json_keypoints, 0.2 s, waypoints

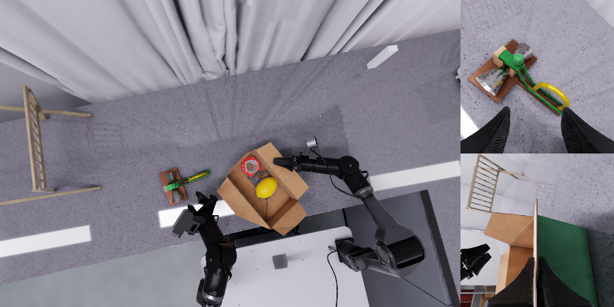R 430 -39 115, 29 92 -26, 20 -33 -92, 3. L 354 267 146, 60 32 -74, 68 -70 24, 49. Camera 430 129 867, 8 -1 -100, -20 -98 0
{"right": {"points": [394.2, -149.6, 146.5, 427.3, -35.6, 125.3, 431.8, -43.1, 104.3]}, "left": {"points": [282.5, 228.1, 234.0, 377.4, 242.7, 154.1, 330.7, 290.8, 137.3]}}

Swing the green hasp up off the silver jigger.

{"right": {"points": [392.6, -147.1, 138.3, 420.9, -31.9, 117.8, 424.6, -37.9, 99.1]}, "left": {"points": [308.7, 240.8, 220.8, 399.3, 269.8, 139.9, 349.9, 316.7, 130.6]}}
